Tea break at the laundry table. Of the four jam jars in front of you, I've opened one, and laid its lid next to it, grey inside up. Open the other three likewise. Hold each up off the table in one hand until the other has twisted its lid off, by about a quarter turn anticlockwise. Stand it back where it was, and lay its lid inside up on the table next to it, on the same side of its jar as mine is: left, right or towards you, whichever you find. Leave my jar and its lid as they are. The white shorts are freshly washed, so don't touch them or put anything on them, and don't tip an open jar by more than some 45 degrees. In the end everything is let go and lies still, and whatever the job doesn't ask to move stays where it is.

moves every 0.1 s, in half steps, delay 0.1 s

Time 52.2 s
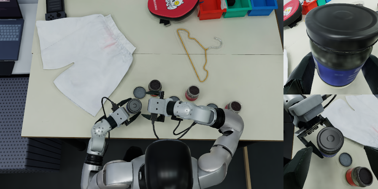C572 R499729318419552526513472595073e576718296 L494750325572524565559527424058e453744249

R487464508511486504500 L500440523526486511490
R495478513508496503500 L497466514517492506490
R500482517505502504500 L497478508511494504490
R502488518505504504500 L497486503508498503490
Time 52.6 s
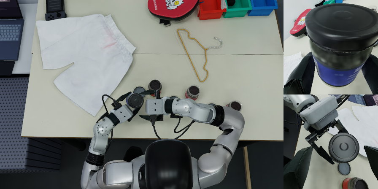C572 R497726316416550519502468595073e575715298 L494743328566520572562539432058e453744251

R502486518505504504500 L499488502
R504488518505506504500 L497490501
R504490518504506501500 L497490501
R503490516504506501500 L497490501
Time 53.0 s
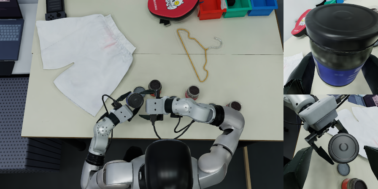C572 R496725317415550519502467595073e575715298 L494742328566520573562540433058e453744251

R502494511 L499492502
R501496504 L499496502
hold
hold
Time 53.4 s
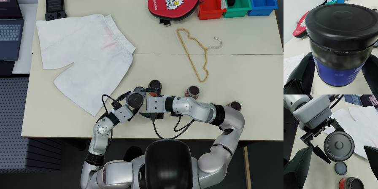C572 R497724318416549522505467594073e575715298 L494741328566519573562541433058e453744251

hold
hold
R494506504
R489512509
R476528515
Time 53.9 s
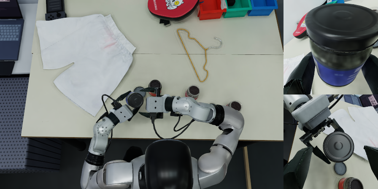C572 R496725319416549522505466594073e574715298 L494741328566518573562541434058e453744251

R466538518
R471538516
R479532512
R490520505498500499460
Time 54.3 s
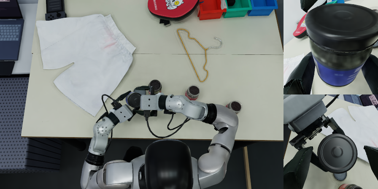C572 R492730322416549522505466594073e571717300 L494741329566518573562541434058e453744251

R496510501497498501460
R501504498499498502460
R502502501500500500460
R502502501500500500460
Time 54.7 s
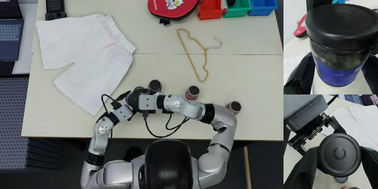C572 R490731322415549521505467594055e570718300 L493741329565518573563542434058e453744251

R502502501500500500460
R504502493503490497490 L505500491497510503490
R506504487505480491490 L508500484494520506490
R510504478509468486490 L512500477490534509490
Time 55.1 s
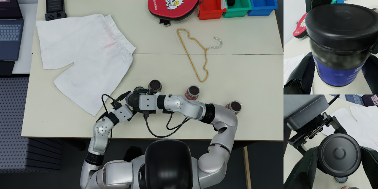C572 R491731322415549519501466594055e571718300 L494741328567520571560542432058e452743252

R511504474510462484490 L513500473490540511490
R512504472510458482490 L512500470489544513490
R512504470510456482490 L513500468489542513490
R512502470510456482490 L512500470489542513490
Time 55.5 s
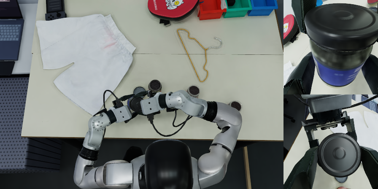C572 R492731317417556503477461589055e572713300 L496742323580530552538542417058e447739256

R514504471510456482490 L513502468487544514490
R514504471510456482490 L511502468487544514490
R514504471510456482490 L511502468487544514490
R513504473508460482490 L510502472488540511490
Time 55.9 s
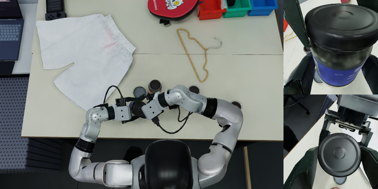C572 R495731312425564486450459576055e572709301 L498742318587542527510539408058e444735263

R512506477508464484490 L509502474488536511490
R510496482503478491490 L506502483490522505490
R508488488501490496490 L501500492493510502490
R505484491 Le489484501
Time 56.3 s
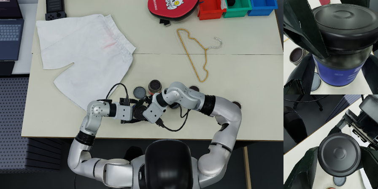C572 R496731308434571476434460563055e570707302 L500742314587548508490535407058e444732268

R509482492 Le488482498
R510482495
R515482494 L497502503
R511484493 L499498504
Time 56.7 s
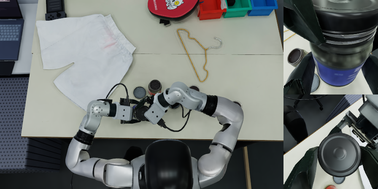C572 R498729308434571477434459563055e571706302 L500742313587548506488534407058e443730268

R506486489 L499498504
R501488490 L499498504
R499492491
R498494493
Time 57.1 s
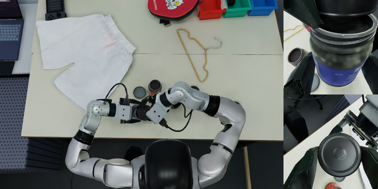C572 R499728308434571477434459563055e572705301 L500742313588548507489533406058e443730268

R498494493
R498494493
R500494494
R499496496
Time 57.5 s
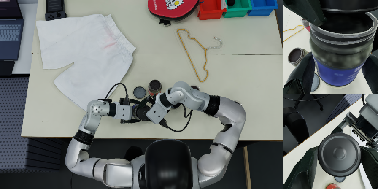C572 R499728307434571476434460563055e572705301 L500742314588548507489533406058e442730268

hold
hold
hold
R511482504 L497506501497494497490
R522464510 L495510502496488494490
